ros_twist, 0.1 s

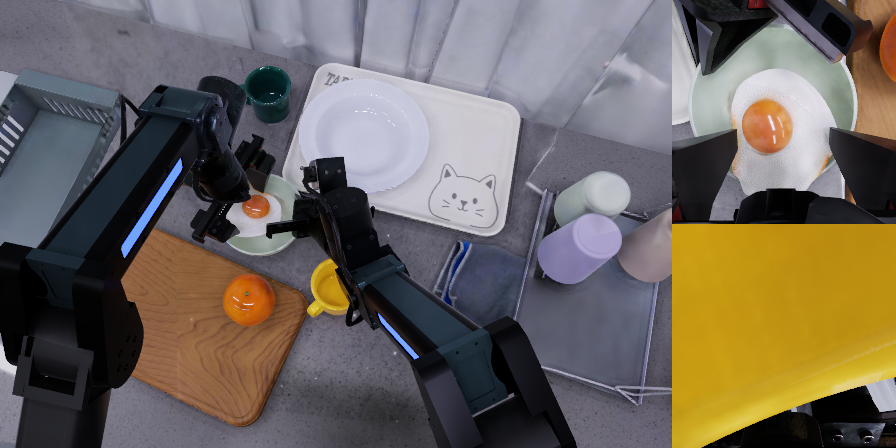R 538 102 57, 64 54 -55, -39 84 37, 7. L 504 178 76, -2 -15 -99, -93 36 -3, 70. Camera 232 15 778, 35 3 -93, 12 -99 1

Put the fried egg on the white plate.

right_twist: {linear: {x: 0.000, y: 0.000, z: 0.000}, angular: {x: 0.00, y: 0.00, z: 0.00}}
right_gripper: {position: 0.001}
left_twist: {linear: {x: 0.003, y: -0.004, z: -0.014}, angular: {x: 0.00, y: 0.04, z: 0.00}}
left_gripper: {position: 0.056}
